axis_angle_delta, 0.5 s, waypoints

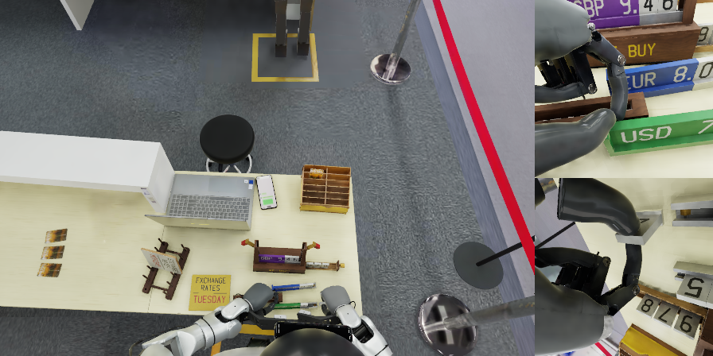R 282 -151 44, 7 9 -99, 100 -1 7, 6, tips 64 101 103, 63 113 139, 46 91 76, 21 106 83, 1 113 79. L 266 25 45, -8 -45 -89, -94 34 -9, 0, tips 58 -117 75, 55 -127 120, 32 -104 59, 13 -114 66, -8 -116 61. Camera 71 36 1385, 47 3 -88, 6 -100 0

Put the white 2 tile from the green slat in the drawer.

right position: 0.3 -1.0 2.6; rotation: 0.27 -0.96 -0.01 0.2; gripper: 0.0; thumb: 0.0 0.0 0.0; index: 0.0 0.0 0.0
left position: -0.1 0.1 -0.2; rotation: 0.76 0.65 0.02 0.4; thumb: 0.0 0.0 0.0; index: 0.0 0.1 0.0
